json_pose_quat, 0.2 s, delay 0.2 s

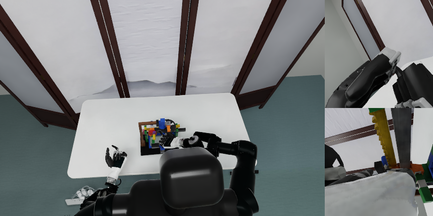R 447 39 157, 79 59 15, -2 28 -96, 22, tips -18 141 185, -14 179 189, -25 143 149, -46 148 144, -68 151 138. L 345 326 166, 75 56 34, 66 -60 -46, 25, tips 45 118 189, 45 183 194, 49 130 149, 69 134 140, 89 138 129. Camera -104 41 1182, 57 -2 -82, -4 -100 -1
{"right": {"position": [0.447, 0.039, 0.157], "rotation": [0.715, -0.541, 0.361, -0.257], "gripper": 0.022, "thumb": [-0.018, 0.141, 0.185], "index": [-0.014, 0.179, 0.189], "middle": [-0.025, 0.143, 0.149], "ring": [-0.046, 0.148, 0.144], "little": [-0.068, 0.151, 0.138]}, "left": {"position": [0.345, 0.326, 0.166], "rotation": [0.447, -0.573, -0.038, -0.686], "gripper": 0.025, "thumb": [0.045, 0.118, 0.189], "index": [0.045, 0.183, 0.194], "middle": [0.049, 0.130, 0.149], "ring": [0.069, 0.134, 0.140], "little": [0.089, 0.138, 0.129]}}

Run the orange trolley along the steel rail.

{"right": {"position": [0.456, 0.044, 0.159], "rotation": [0.714, -0.541, 0.361, -0.258], "gripper": 0.028, "thumb": [-0.018, 0.142, 0.185], "index": [-0.014, 0.179, 0.188]}, "left": {"rotation": [0.447, -0.573, -0.039, -0.686], "gripper": 0.031, "thumb": [0.045, 0.119, 0.189], "index": [0.045, 0.182, 0.194], "middle": [0.049, 0.130, 0.148]}}
